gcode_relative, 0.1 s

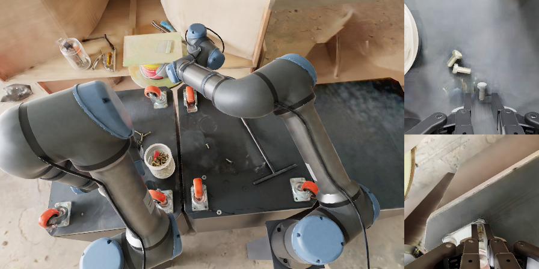R 742 -6 28, -13 9 -99, -51 -86 -1, 9. L 378 257 14, 0 0 -100, 100 1 0, 25. Camera -16 11 1074, 43 -3 -90, -10 -100 -2

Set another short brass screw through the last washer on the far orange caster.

T1 G91 G1 X-0.1 Y-0.1 Z-1.4 A0.0 B0.0 C0.0 S0.0
T2 G91 G1 X0.0 Y0.0 Z0.0 A0.0 B0.0 C0.0 S24.6
